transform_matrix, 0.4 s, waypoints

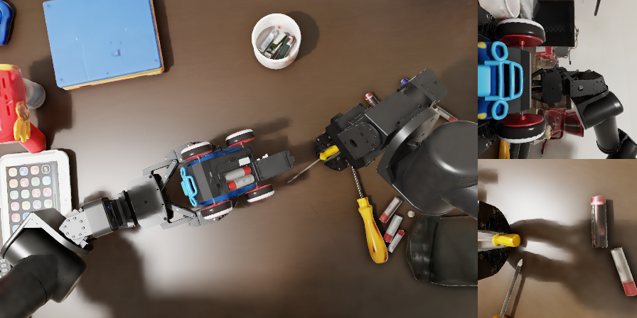R 311 -121 16, -15 26 -95, -86 -51 0, 15. L 292 49 111, 25 -97 -3, -97 -25 0, 76. Camera 296 -28 857, 2 8 -100, -9 -99 -8
right matrix: 0.488 -0.860 -0.151 0.311 -0.820 -0.511 0.259 -0.121 -0.300 -0.003 -0.954 0.016; gripper: 0.015
left matrix: 0.004 -0.969 0.247 0.292 -0.031 -0.247 -0.969 0.049 1.000 -0.004 -0.031 0.111; gripper: 0.076

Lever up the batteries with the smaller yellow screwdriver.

right matrix: 0.549 -0.834 -0.053 0.312 -0.802 -0.544 0.246 -0.126 -0.234 -0.093 -0.968 0.072; gripper: 0.000
left matrix: 0.005 -0.969 0.247 0.292 -0.031 -0.247 -0.968 0.049 0.999 -0.003 -0.032 0.111; gripper: 0.035
